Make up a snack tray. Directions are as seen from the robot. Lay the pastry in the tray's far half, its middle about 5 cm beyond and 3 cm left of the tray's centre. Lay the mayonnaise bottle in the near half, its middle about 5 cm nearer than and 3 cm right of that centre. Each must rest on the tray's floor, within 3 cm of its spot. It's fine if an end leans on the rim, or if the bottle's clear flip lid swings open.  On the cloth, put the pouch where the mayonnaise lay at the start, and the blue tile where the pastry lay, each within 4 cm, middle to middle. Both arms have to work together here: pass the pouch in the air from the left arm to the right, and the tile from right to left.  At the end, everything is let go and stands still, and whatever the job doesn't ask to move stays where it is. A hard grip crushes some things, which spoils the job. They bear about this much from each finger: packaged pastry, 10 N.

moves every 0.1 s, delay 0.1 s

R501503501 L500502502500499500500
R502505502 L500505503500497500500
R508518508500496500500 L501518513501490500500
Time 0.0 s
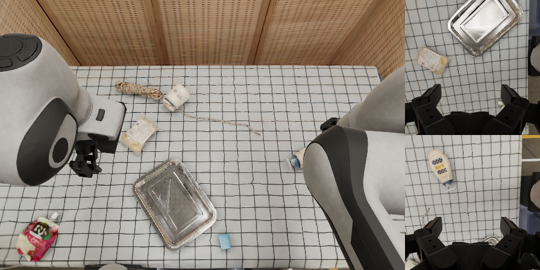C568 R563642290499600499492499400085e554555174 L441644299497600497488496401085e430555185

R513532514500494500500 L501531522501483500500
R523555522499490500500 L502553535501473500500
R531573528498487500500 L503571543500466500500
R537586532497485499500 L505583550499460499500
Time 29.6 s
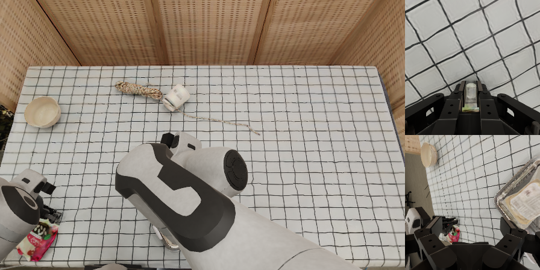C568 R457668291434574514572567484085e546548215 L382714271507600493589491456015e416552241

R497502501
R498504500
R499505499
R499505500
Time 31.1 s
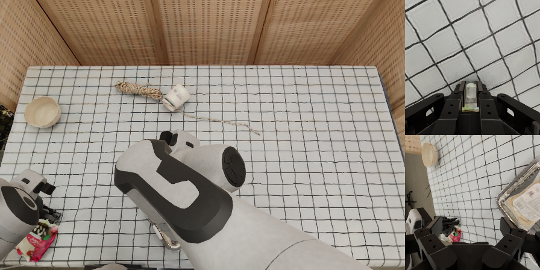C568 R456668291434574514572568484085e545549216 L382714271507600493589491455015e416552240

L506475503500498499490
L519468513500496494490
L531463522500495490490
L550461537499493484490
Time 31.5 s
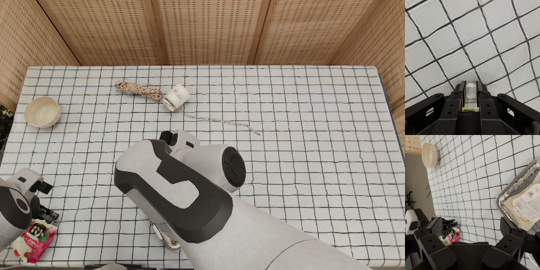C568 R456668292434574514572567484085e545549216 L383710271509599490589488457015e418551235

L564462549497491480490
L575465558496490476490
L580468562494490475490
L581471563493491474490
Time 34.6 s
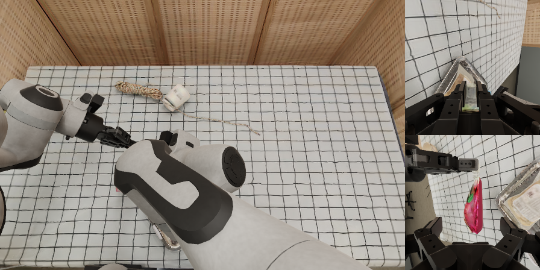C568 R456668292434574514572567485085e545549216 L449683316577561480560421491015e425555252

L500498498
L500498498
L500498498
R498503500 L500498499
R496505501500499500500 L500499499
R490514503500498500500 L500499499
R484522505499497500500
R479529506
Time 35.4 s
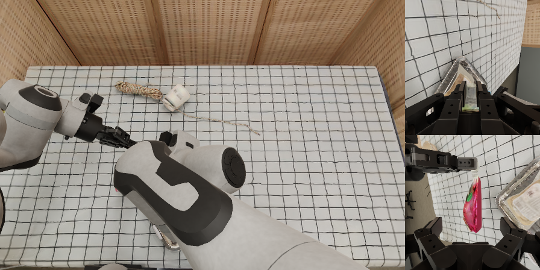C568 R456669291434574513573567485085e544549217 L449683316577561480560421491015e425555252

R474533509 L501500498
R472533512 L501500498
R472531513 L501500498
R475527513 L500500498
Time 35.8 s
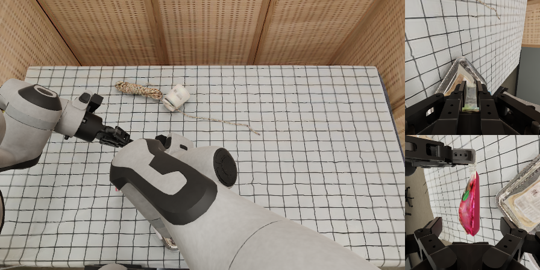C568 R451675291434574511573567486085e541550222 L449683316577561481560421491015e425555252

R477523512 L500500498
R481519510 L500501499
R483516509
R486514507
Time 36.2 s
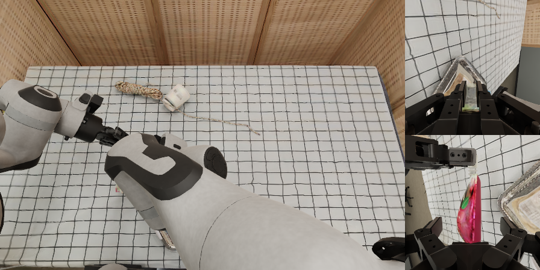C568 R448679292434574510573567486085e537552228 L449683316577561480560421491015e425555252

R488512507
R489511506
R490510506
R490510506501501501460
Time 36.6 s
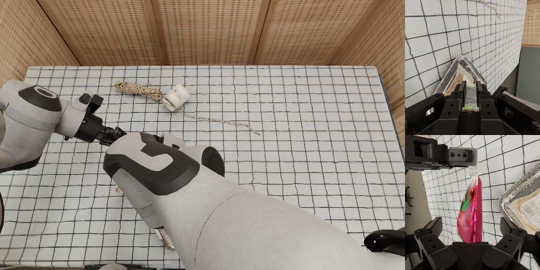C568 R447679292434574510573567486085e536553229 L449683316577561480560421491015e425555252

R490510506501501501460
R491511505501500500460
R494510504501500500460
R497507504500500500460
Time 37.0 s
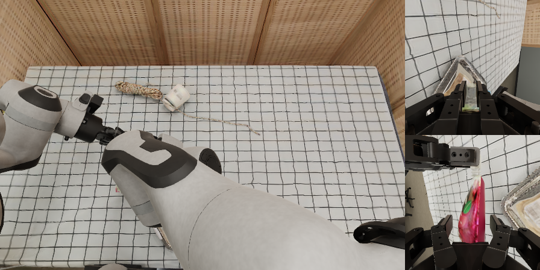C568 R445681293433574511572568486050e535554230 L449683316577561480560421491015e425555252

R500502503500500500460
R504500502500500500469
R505500501500500500472 L502499499
R505500501500500500473 L502499499
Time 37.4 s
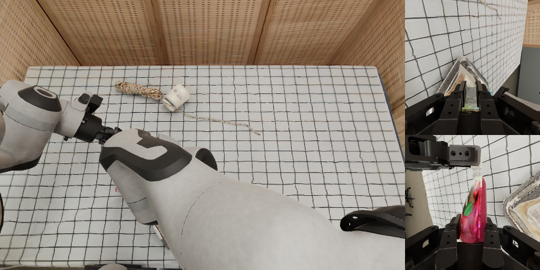C568 R444682293433574511572568487028e534555232 L448683316577561481561421490015e425555252

R505499501500500500473 L502499499
R505499501 L502499499
R504499501 L502499499
R504499501 L502499499
R504499501 L502499499
R504499501 L502499499
R504499501 L502499499
R504499501 L502499499
R504499501 L502499499
R504499501 L501499499
R504499501 L501499499
R504499501 L501499499
R504499501
R504499501
R504499501
R504499501
R504499501
R504499501
R504499501 L501499499499499499539
R504499501 L501499499499499499539
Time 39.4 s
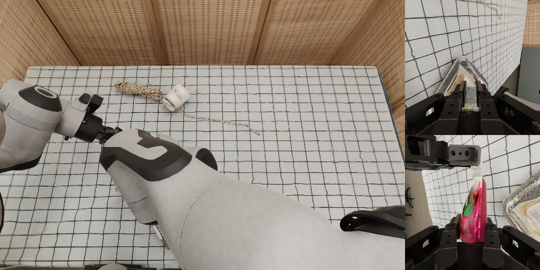C568 R444682293433574511572568487028e533555232 L449683316577561481561421490015e425555252

R504499501 L501499499499499499539
R503498501 L498502501500499501530
R499497497 L493505506502499503517
R499496497 L492506506502499504506
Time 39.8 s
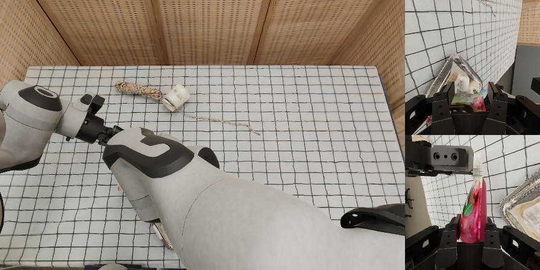C568 R445683294434574512573567486028e533555233 L451681314579558479558419493051e425555252

R498495497 L492506506502499504500
R498495497 L493505504502500503500
R498495497 L496503502
R498495497 L498502501
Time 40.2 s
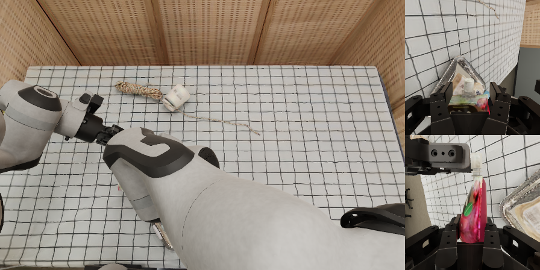C568 R445683294434574512573567486028e533555233 L449683316578560481560420492054e425555252

R499495497
R499496497
R500496498
R501498499 L496498500
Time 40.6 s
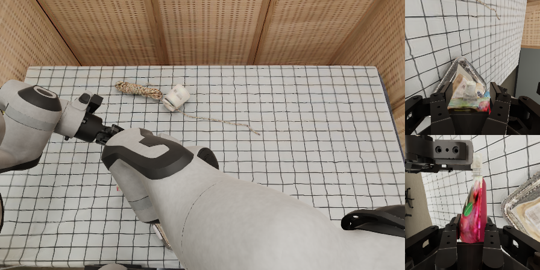C568 R445682294433574512572568487028e534555232 L449683316577560481560421492054e425555252

R502500499 L493496501
R503501499 L484488503
R502501499 L476481505
R504501500 L474477505
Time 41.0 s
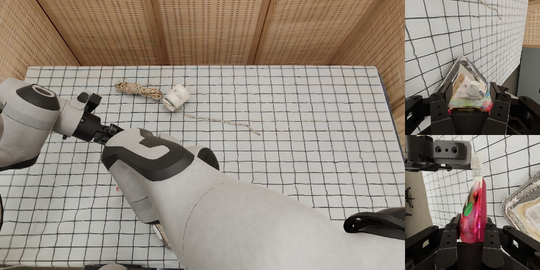C568 R445682294433574511572568487028e534554232 L447682317576562481561421491054e425555251

R506500501 L476476505
R521501503499497499490 L484480502
R535502505499494499490 L492485500
R557504508498490500490 L498490498499500498500
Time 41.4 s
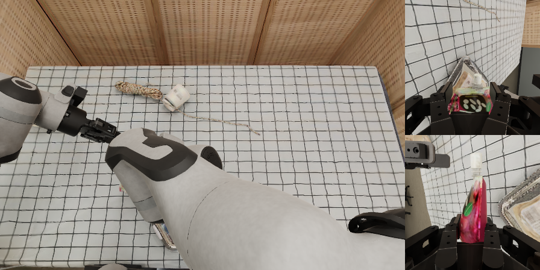C568 R448682294434574509573567489028e535554232 L439678319576562482561421490054e423555251

R575504511497488500490 L501493497500501498500
R587504512497487501490 L502496496507504498500
R592503512497487501490 L502497497514507497500
R591503512497486502490 L503500497524512497500
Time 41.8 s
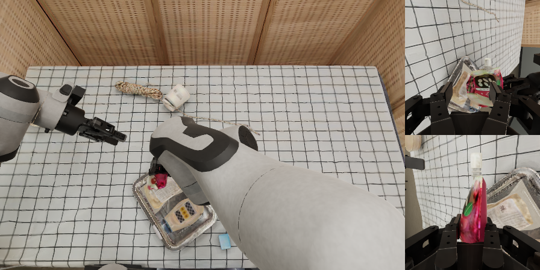C568 R469685297434575498575566498028e542552231 L439677319576562482560421487054e423554250

R588503512498485503490 L504503497532514496500
R586504514499484504490 L506505497537515496500
R585506516500484505490 L508505497540516496500
R584508519500484505490 L508505496541516498500
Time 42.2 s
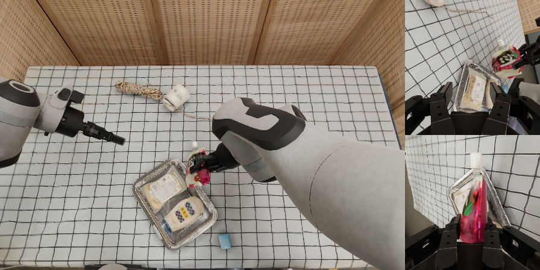C568 R498686298434573484573568507028e551551232 L438679320575565488554429455054e424554248

R584510523499484506490 L508504497541516499500
R584513527499484506490 L508502497537514499500
R585517530498484507490 L508501497533513500500
R586521531498483508490 L507500497527510500500
